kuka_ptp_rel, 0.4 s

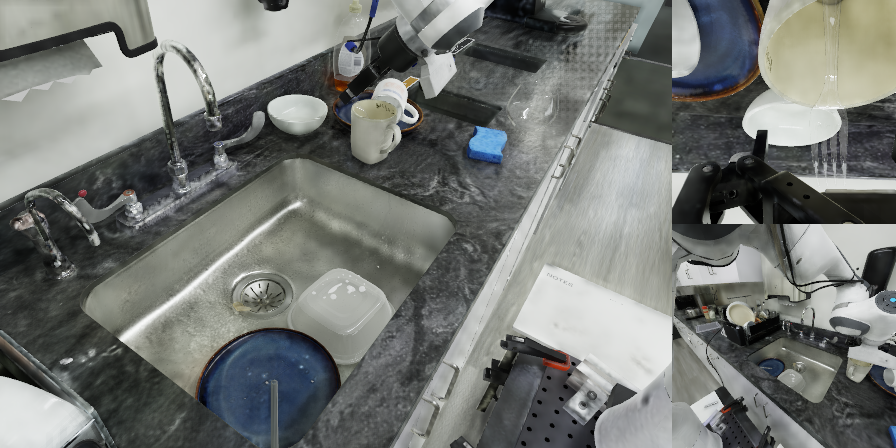R joints -15 24 -12 -110 68 153 -90, 669 -296 133, 63 8 -77, -13 99 0, 88. Camera 210 443 519, 42 -64 -65, -81 -58 5

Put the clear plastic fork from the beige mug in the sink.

PTP_REL {A1 -0.09, A2 0.01, A3 0.14, A4 -0.03, A5 0.02, A6 0.08, A7 -0.04}
